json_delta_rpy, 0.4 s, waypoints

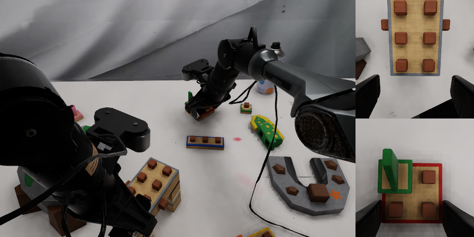R 547 -69 22, 28 22 -93, 60 -80 0, 63. L 184 92 149, 13 -6 -99, -50 -86 -1, 75. Camera 27 -15 471, 73 4 -68, 0 -100 -5

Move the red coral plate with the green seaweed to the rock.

{"right": {"position": {"x": -2.6, "y": 1.0, "z": 17.4}, "rotation": {"roll": -0.6, "pitch": 0.0, "yaw": -0.5}, "grip": 0.51}, "left": {"position": {"x": 9.6, "y": 7.4, "z": 14.4}, "rotation": {"roll": -2.5, "pitch": -2.7, "yaw": 0.4}}}
